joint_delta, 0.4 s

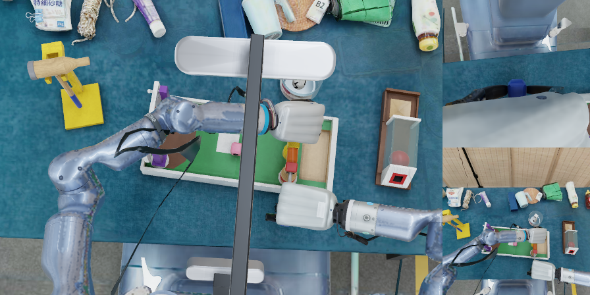R joints 51 -60 -13 -103 -126 62 -11, 214 -115 135, -15 20 -97, 8 98 20, 25, tips -6 97 114, -22 116 144, -25 79 89, -39 79 74, -58 82 68. L joints -68 -108 -66 -61 64 -33 99, 415 -129 132, 17 -1 -99, -9 -100 -1, 20, tips 3 97 118, 24 115 143, 24 77 86, 39 75 74, 56 75 66. Camera 32 7 1244, 28 2 -96, 6 -100 0

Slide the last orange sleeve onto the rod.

R498500497496497499500475t500500501i500500500m500500500 L501499496498500505503480t500500500i500500500
